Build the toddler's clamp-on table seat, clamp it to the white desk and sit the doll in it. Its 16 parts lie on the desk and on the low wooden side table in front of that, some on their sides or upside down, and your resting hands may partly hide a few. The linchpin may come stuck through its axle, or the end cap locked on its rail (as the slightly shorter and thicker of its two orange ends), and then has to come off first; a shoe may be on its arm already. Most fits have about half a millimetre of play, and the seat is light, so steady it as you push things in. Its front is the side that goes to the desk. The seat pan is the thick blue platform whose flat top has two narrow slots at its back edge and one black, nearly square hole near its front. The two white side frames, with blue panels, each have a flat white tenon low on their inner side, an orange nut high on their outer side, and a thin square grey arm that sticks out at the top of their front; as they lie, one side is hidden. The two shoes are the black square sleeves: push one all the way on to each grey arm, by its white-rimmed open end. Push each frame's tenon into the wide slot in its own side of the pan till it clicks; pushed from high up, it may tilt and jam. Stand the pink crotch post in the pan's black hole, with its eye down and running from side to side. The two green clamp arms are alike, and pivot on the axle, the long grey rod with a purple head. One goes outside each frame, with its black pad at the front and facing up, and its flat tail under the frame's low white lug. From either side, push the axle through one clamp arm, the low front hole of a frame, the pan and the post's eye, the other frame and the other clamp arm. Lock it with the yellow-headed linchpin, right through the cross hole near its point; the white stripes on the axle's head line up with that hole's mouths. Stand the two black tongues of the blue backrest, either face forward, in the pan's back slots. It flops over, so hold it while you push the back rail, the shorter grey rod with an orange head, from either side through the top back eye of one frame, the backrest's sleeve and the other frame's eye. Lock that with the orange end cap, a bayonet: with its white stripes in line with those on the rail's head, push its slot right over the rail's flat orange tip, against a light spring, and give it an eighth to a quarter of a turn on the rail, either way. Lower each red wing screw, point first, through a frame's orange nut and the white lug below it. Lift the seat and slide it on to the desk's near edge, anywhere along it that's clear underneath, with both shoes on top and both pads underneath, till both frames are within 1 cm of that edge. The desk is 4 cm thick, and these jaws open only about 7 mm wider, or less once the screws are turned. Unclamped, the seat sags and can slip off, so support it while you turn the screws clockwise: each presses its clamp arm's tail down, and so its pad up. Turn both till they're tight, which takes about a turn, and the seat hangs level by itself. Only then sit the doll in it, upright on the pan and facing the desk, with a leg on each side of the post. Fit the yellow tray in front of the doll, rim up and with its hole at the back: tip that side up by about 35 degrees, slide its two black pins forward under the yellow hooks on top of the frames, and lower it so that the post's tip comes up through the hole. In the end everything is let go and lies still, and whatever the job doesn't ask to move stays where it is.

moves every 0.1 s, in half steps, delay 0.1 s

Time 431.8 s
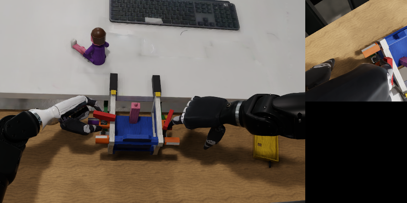C554 R540676351487598484410495544085e618604328 L489679360587548486517499599024e445645283

R496498502
R496498502
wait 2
R492498501
R486498501
R482498501
R482498501
R486496499
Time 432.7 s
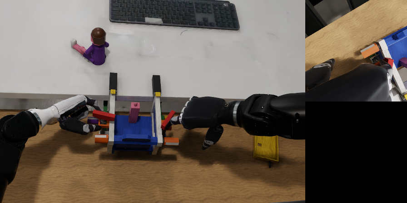C554 R539676351487598483410496544085e617604328 L488678360587548486516499599024e445645283

R488496499e498508498
R488496499e498508498
R488496501
R490498501
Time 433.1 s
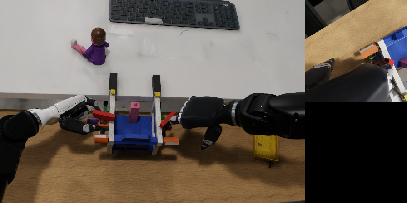C554 R539676351487598483410496544085e617605328 L488678360587548486516499599024e445645283

R492498499
R492498499
R492496499
R492496499
R492496501
R492498501
R492498499
R492498499
R492496499
R506498494
R519500489
R526492498
